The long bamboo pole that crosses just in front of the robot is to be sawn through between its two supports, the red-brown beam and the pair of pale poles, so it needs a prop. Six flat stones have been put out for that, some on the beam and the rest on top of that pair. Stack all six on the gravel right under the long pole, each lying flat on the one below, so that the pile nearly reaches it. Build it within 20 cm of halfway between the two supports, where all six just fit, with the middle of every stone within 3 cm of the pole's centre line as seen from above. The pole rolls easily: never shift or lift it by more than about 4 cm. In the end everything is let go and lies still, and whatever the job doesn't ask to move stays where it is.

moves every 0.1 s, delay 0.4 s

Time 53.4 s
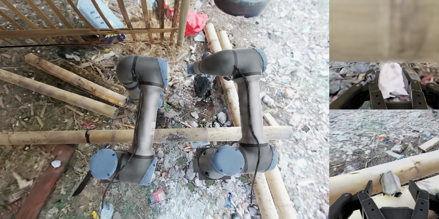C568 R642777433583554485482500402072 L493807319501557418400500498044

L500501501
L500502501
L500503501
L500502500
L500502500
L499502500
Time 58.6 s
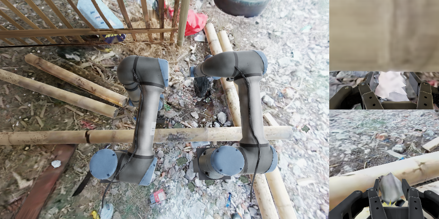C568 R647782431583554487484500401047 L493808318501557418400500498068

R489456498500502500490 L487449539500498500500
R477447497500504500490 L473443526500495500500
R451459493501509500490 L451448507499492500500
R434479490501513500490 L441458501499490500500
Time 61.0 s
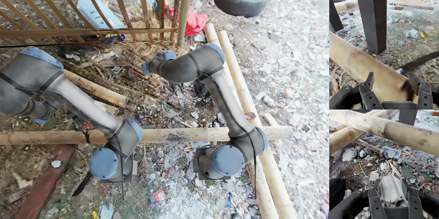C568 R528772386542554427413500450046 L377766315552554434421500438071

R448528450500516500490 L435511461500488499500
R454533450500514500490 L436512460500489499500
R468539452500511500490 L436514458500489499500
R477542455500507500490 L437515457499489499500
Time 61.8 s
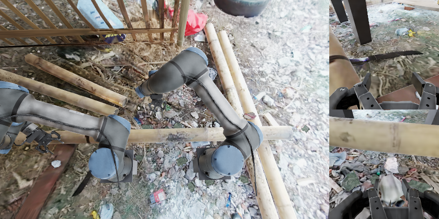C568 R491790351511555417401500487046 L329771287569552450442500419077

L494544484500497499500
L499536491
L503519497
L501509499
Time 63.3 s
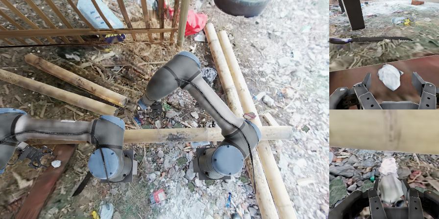C568 R491800338509554416401500490046 L311793269576551460453500412077

R500503471
R500501484
R499500494
hold
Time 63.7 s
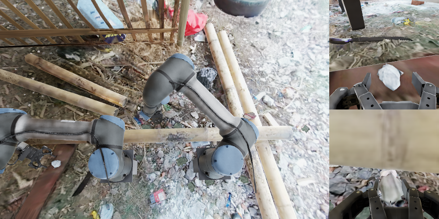C568 R492803321509554417401501490046 L311793269576551460453500412077

hold
R499500501
R498501501
R498502501499499501490
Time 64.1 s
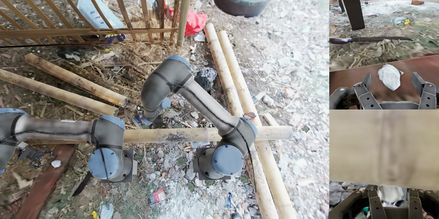C568 R492804315509555417401501490046 L311793269576551460453500412077

R499502500
R500502500
R500502500
R500503500
R500503500
R500500500
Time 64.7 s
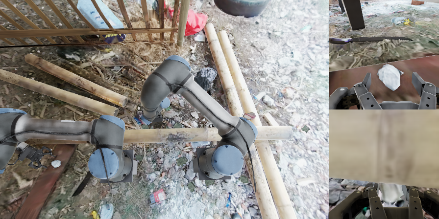C568 R491804316509554416401500489046 L311793269576551460453500412077

hold
R500499500
R500498501
R500497501
R500497501
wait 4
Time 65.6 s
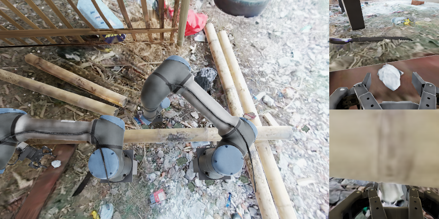C568 R492804316509554416401500489046 L311793269576551460453500412077

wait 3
L502503499
L505507498
L507509497
L506509496
L506508497
L506509497
L506507497
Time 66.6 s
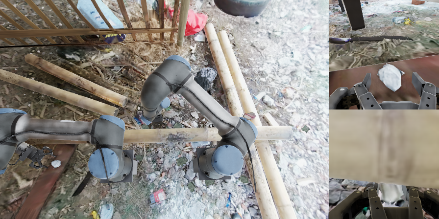C568 R492804316509554416401500489046 L312794269576551460453500412077

L504506497
L502503498500500500460
L500501499500500500460
L500500499500500500460
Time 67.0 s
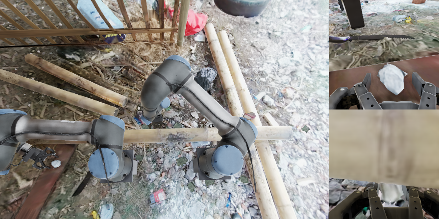C568 R492804316509554416401500489046 L315797268576551460453500411077

L500500500500500500460
L500500500500500500460
L500500500500500500460
L500500500500500500460
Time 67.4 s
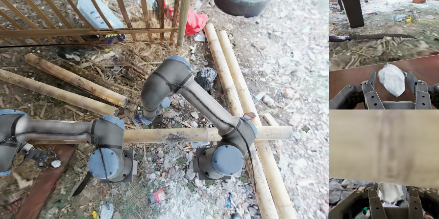C568 R492804316509554416401500489046 L315799268576551460454500411054

hold
hold
hold
hold
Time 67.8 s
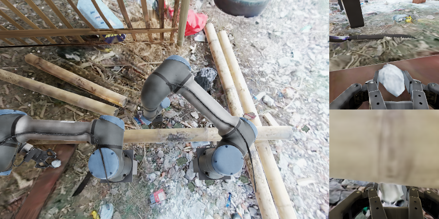C568 R492804316509554416401500489046 L315799268576551460454500411048

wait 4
R500500500500500500524 L500488500
R500500500500500499524 L500476500
R500500500500500499524 L506455505500502500490
R500501500500500499519 L511444510
R498498511500500500507 L529445524500506500490
R497495523 L542455534500509501490
R497489541 L555469544500512501490
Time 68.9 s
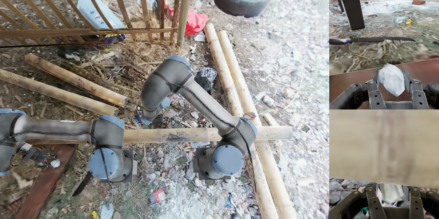C568 R492804316510554416401500489057 L316794268576551460453500411048

R496485552 L557476545500512501490
R496470556 L559483546500511500490
R496458553 L560484546500511500490
R514449544500505500500 L561486544500512500490
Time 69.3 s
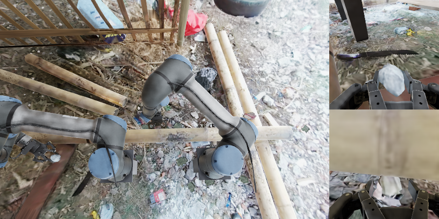C568 R491803321510554416401501489070 L327776277573551454446500416048

R531450539500509500500 L562486544500512500490
R555460533501515500500 L563489542500512500490
R563471531501517500500 L564490542501511501490
R572481529501519500500 L566494539501512501490
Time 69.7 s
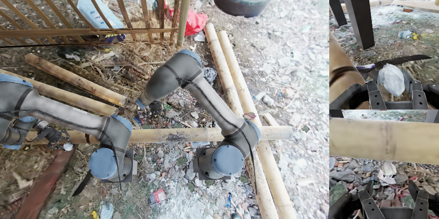C568 R489791340509554416401501489070 L349770294565551444435500424048

R572484528501519500500 L567495538500512501490
R574486525501519500500 L568497536500512500490
R574488523501519500500 L569497535500511500490
R575491520500519500500 L570497533501511500490
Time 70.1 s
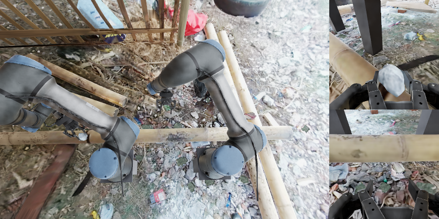C568 R507778353494554416400500507070 L372766310556551435424500435048

R576493518500519500500 L570497531500512500490
R578496514500518499500 L572496529500512500490
R579497513501518499500 L572496528500512500490
R579498508501518499500 L573499525500511501490
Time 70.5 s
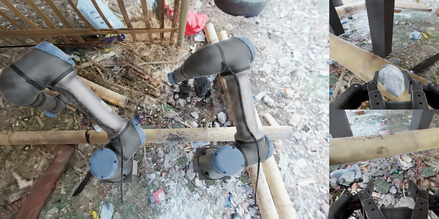C568 R534773363474555421405500531070 L396766324546551428416500446048

R579497506501518500500 L573503524500512501490
R579496501500518500500 L573509522500512500490
R579495500500518500500 L574513521500512500490
R579496494500518499506 L573518518500512500490
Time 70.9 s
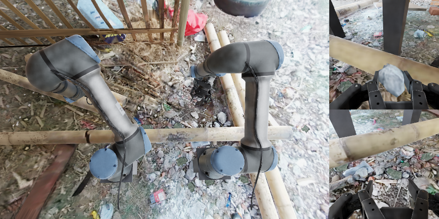C568 R561771369457556429414500552070 L422765335535551421409500460048

R578495492500518499506 L573521517500512500490
R578494487500518499507 L572525515500512500490
R577493485500518500500 L571527514500512500490
R577494481500517500500 L567533508500511500490
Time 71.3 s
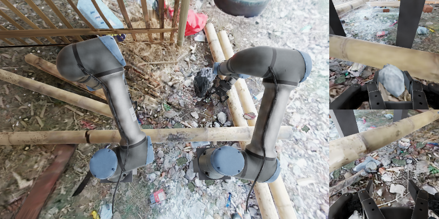C568 R590769371442557441428500570070 L448768343523551417404500474048

R576494479500517500500 L563537504500510500490
R575494475500518499500 L548543492500508500490
R574493473500518499500 L535546484500506500490
R572497472499518500500 L517539479
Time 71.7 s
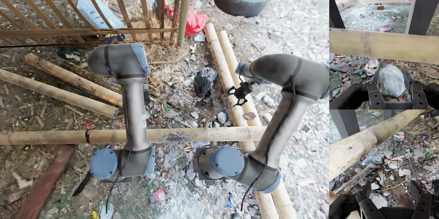C568 R618767368431558456446500584077 L474777350510551415401500488048

R571500472499517500500 L508529483
R555520475499515500500 L501514490
R540536479500512500500 L500506496
R515543488500507500500
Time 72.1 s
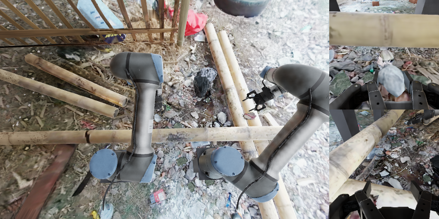C568 R646764360424559472466500594077 L490793347502551414400500498048

R504535494500503500500
R496520498
R497510498
R499502500
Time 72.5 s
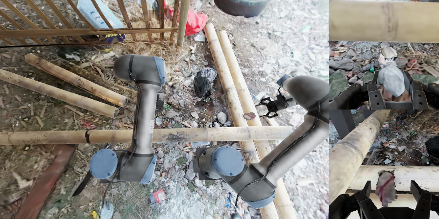C568 R665771353420559486483500598077 L492798344501551414400500498048

hold
hold
hold
L500500488
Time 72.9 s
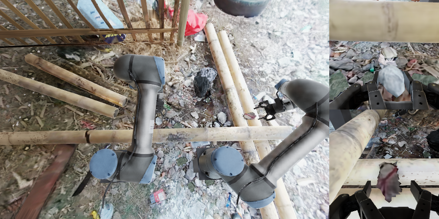C568 R665778352420559487484500599077 L492798344501551414400500498048

L500500476
L500501461
L501502457
L501503455
L500504458
L500504466
L500504471
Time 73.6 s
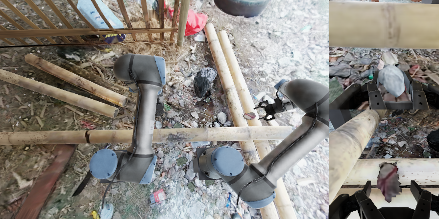C568 R665778352420559487484500599077 L492799334501551414400500498048

L501502485
L500500493
hold
hold
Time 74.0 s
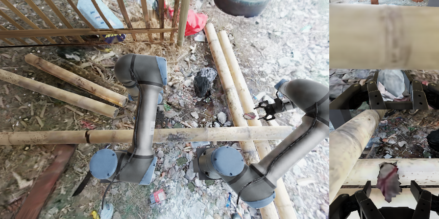C568 R665778352420559487484500599077 L492800320501551414400500498048

L500501500
L500502500501500500490
L499503500
L499502500
L499502500
L500502500
L500503500
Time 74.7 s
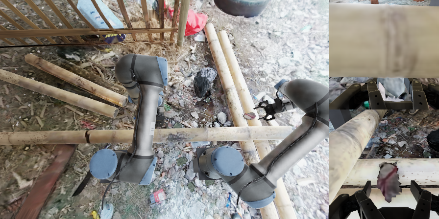C568 R665778352420559487484500599077 L492801317501551414400500498048

L500503500
L500503500
L500502500
L500502500
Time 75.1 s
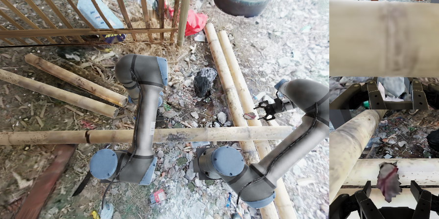C568 R665778352420559487484500599077 L492801317501552414400500498048

L500503500
L500503500
L500503500
L500502500
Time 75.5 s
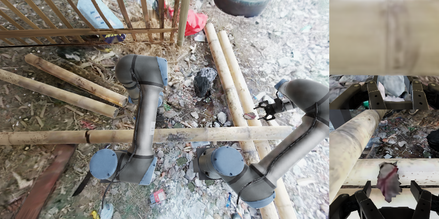C568 R665778352420559487484500599077 L492802317501552414400500498048

L500500500
L500500500
hold
hold
